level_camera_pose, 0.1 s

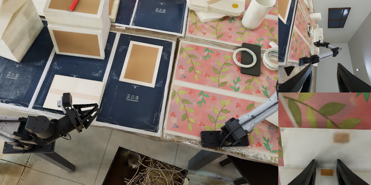R 762 985 502, 12 97 19, 83 1 -56, 37. L -144 793 311, 85 1 53, 1 -100 0, 44. Camera 1026, 1 90 43, 100 -1 0
R690746375512597519583501444037 L464698328585501553501400500044

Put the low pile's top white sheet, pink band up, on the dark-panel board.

R690746375512598518583500444036
